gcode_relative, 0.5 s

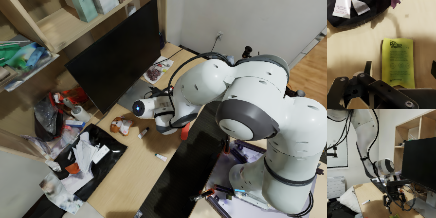R 527 -103 55, -8 -54 -84, -99 12 1, 88. Camera 291 279 921, 26 -39 -88, -83 -56 0

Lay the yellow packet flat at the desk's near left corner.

G91 G1 X-0.1 Y-4.6 Z-11.6 A0.0 B-0.1 C-0.7 S87.6
